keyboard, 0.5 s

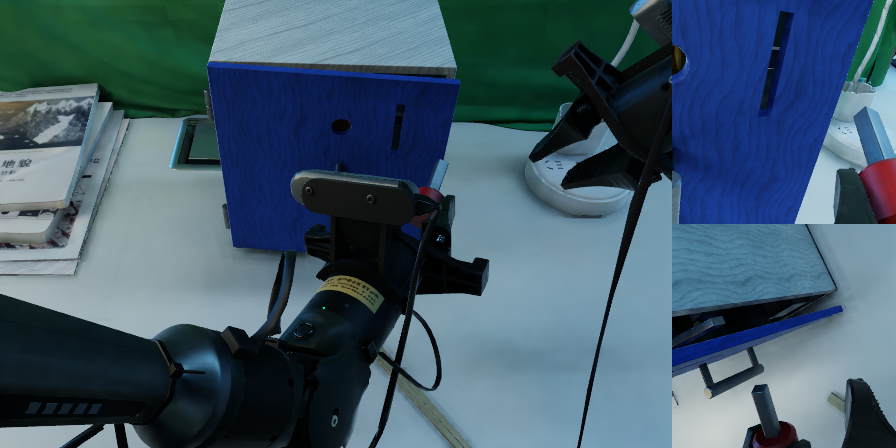R 199 301 366, -37 85 38, 75 52 -40, 31. L 87 339 345, 47 12 87, 87 -23 -44, 32. Camera 516, 2 72 69, 100 -3 0

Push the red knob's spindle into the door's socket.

L> a48 r17 s9 k13 q11 l8 x32
